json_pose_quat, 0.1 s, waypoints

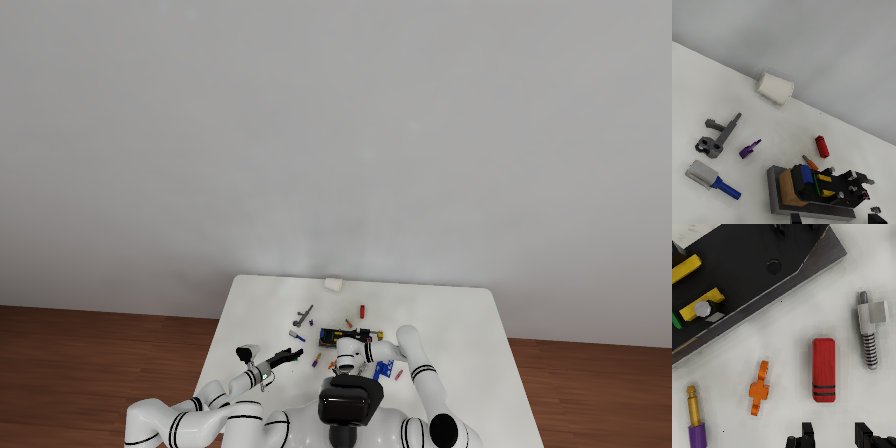R 212 9 60, 0 3 -100, -58 -82 -2, 38. L 271 204 183, 55 -58 -60, -19 -79 59, 62. Camera -51 22 1338, 66 3 -75, 4 -100 0
{"right": {"position": [0.212, 0.009, 0.060], "rotation": [0.012, -0.953, 0.304, 0.004], "gripper": 0.038}, "left": {"position": [0.271, 0.204, 0.183], "rotation": [0.327, 0.894, 0.006, 0.307], "gripper": 0.062}}

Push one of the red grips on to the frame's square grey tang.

{"right": {"position": [0.234, -0.004, 0.048], "rotation": [0.014, -0.953, 0.303, 0.004]}, "left": {"rotation": [0.328, 0.893, 0.006, 0.307]}}
